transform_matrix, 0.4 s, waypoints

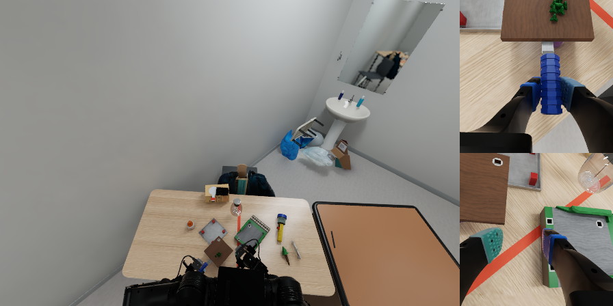R 233 -20 105, 63 45 -63, 72 -65 25, 43. L 137 180 87, 51 -45 -73, -65 -76 1, 20. Camera -75 47 1195, 70 1 -72, 4 -100 2
right matrix: 0.303 0.717 0.628 0.233 0.610 -0.652 0.450 -0.020 0.732 0.247 -0.635 0.105; gripper: 0.043
left matrix: 0.562 -0.653 0.509 0.137 -0.471 -0.758 -0.452 0.180 0.680 0.014 -0.733 0.087; gripper: 0.020

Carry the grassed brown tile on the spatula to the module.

right matrix: 0.249 0.738 0.628 0.230 0.630 -0.616 0.474 -0.009 0.736 0.277 -0.618 0.105; gripper: 0.044
left matrix: 0.552 -0.651 0.520 0.139 -0.473 -0.759 -0.448 0.136 0.686 0.001 -0.727 0.091; gripper: 0.000
